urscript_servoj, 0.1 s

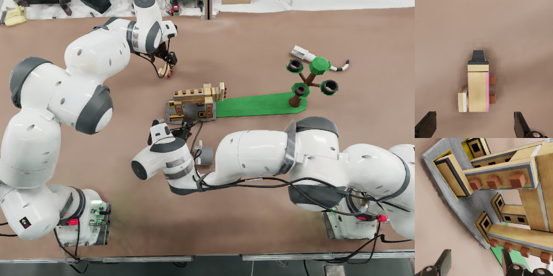R joints 81 53 -3 -73 -45 99 41, 305 87 86, 66 -40 -63, 54 -34 77, 60. L joints -53 41 31 -94 -23 132 9, 621 225 85, 0 0 -100, -37 -93 0, 86. Camera -94 18 1032, 35 1 -94, -1 -100 -1
servoj([1.4109, 0.9198, -0.0546, -1.2731, -0.7917, 1.7269, 0.7204]) # right
rq_move(77) # right
servoj([-0.9301, 0.7177, 0.5420, -1.6319, -0.3938, 2.3039, 0.1488]) # left
rq_move(0) # left

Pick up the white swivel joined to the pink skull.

rq_move(78) # right
servoj([-0.9264, 0.7196, 0.5387, -1.6300, -0.3954, 2.3007, 0.1573]) # left
